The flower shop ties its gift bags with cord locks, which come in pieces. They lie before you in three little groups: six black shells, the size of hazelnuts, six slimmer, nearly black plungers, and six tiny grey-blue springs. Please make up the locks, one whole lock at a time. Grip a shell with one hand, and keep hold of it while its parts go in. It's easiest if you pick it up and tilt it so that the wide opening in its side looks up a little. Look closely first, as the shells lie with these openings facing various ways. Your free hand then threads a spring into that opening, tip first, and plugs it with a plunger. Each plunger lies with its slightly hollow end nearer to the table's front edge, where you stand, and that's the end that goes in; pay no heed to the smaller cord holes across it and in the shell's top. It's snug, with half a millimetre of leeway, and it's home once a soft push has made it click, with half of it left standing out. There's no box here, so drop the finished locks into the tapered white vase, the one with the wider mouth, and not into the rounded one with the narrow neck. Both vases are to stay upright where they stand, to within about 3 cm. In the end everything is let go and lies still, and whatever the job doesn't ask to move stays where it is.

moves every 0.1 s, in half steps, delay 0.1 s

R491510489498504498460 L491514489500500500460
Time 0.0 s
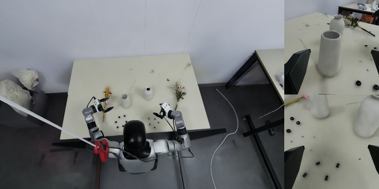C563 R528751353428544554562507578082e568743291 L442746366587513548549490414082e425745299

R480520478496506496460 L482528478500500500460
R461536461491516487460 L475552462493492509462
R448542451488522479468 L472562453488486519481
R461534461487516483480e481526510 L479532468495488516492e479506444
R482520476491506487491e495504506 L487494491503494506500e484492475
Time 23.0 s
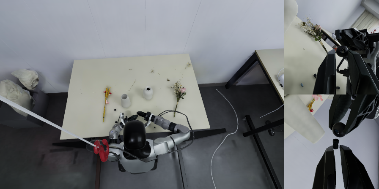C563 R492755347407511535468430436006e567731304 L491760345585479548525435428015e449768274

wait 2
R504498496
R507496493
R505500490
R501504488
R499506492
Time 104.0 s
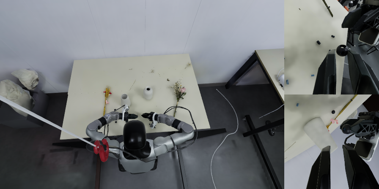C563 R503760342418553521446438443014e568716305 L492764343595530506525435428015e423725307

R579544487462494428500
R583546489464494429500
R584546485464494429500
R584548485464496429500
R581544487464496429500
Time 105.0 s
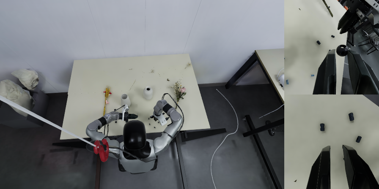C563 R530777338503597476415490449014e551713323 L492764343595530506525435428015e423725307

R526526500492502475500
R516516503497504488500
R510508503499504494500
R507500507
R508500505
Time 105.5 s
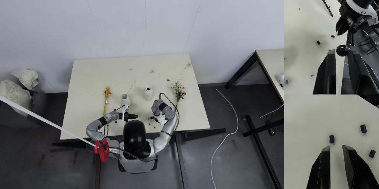C563 R532780338513595472414497449014e546715326 L492764343595530506525435428015e423725307

R506500505
R506500505
R506500505
hold
hold
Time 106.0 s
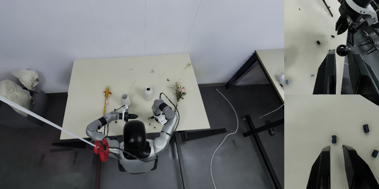C563 R533780339514595472413498450014e545716326 L492764343595530506525435428015e423725307

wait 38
R500504500
R500510500
R500518500
R500522504
R500522504
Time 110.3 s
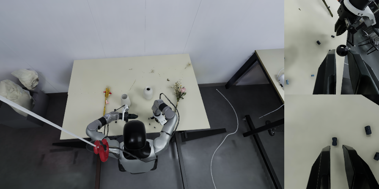C563 R533783338514595471413497450014e545717327 L492764343595530506525435428015e423725307

R499520506504498500500e492498503
R500518504e492494503
R504516502
R502510500
R502504502
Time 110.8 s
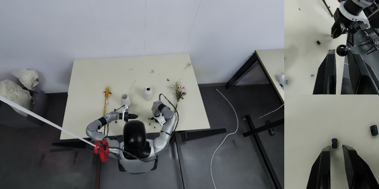C563 R533786339513595473414497449014e544718327 L492764343595530506525435428015e423725307

hold
hold
hold
hold
hold
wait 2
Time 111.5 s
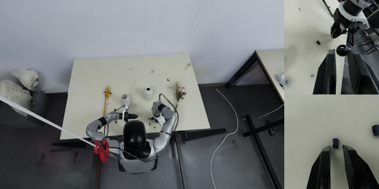C563 R533787339514595473414498449014e544718327 L492764343595530506525435428015e423725307

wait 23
R500500500500500500486
R500500500500500500486
R500500500500500500494
R500500500500500500494
R500500500500500500494
R496484502499500506494
R494470501501502510494
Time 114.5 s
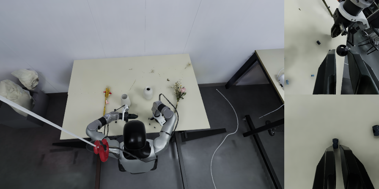C563 R533787339513595472414497449006e546717326 L492764343595530506525435428015e423725307

R477452508510502529494
R461446513516502546494
R439440515519502558494
R426436524525500562494
R418434525525500564494
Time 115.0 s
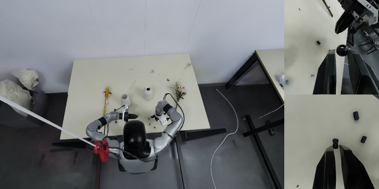C563 R527776341483597482416476452006e554712321 L492764343595530506525435428015e423725307

R416434525524500566494
R414436523523502564494
R414436525524502566494
R412434524526502569494
R412434524526502569494
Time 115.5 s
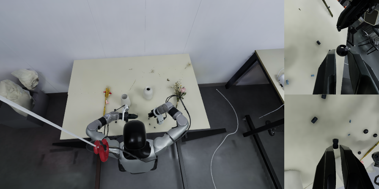C563 R511765344440580497432448448006e561712314 L492764343595530506525435428015e423725307

R416436523526504569494
R420440521526504569494
R437450515527504563494
R447456511525504554494
R462472501519502540494
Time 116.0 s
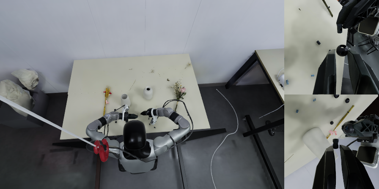C563 R498758346412546509458431441006e565717311 L492764343595530506525435428015e423725307

R472484496514502527494
R482490494509500515494
R488492495507500509494
R494494497
R496498496
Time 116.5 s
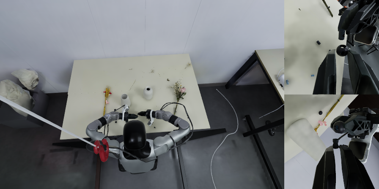C563 R494758345407535512465430437006e565721310 L492764343595530506525435428015e423725307

R496498498
R496498496
R496496498
R496498498
R498496500
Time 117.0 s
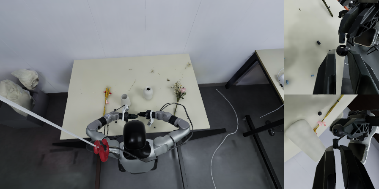C563 R494758345407535512466430437006e565721310 L492764343595530506525435428015e423725307

R498496500
R498496500
R498494500
R498494500
R498494500
hold
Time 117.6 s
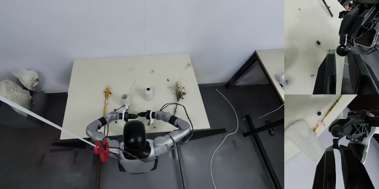C563 R494758344407534512466430437006e565721310 L492764343595530506525435428015e423725307

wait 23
R498500500
R496502498
R496502498
R496502496
R496502496
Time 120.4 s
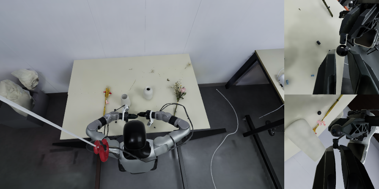C563 R494758345407534513466430437006e566721310 L492764343595530506525435428015e423725307

R496504496
R496504496
R496504496
R496504496
R498506496
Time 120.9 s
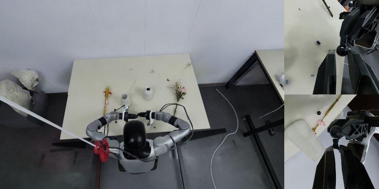C563 R493758344407534513466430437006e566722310 L492764343595530506525435428015e423725307

R499506494
R498506496
R498502496
R500504496
R500504496
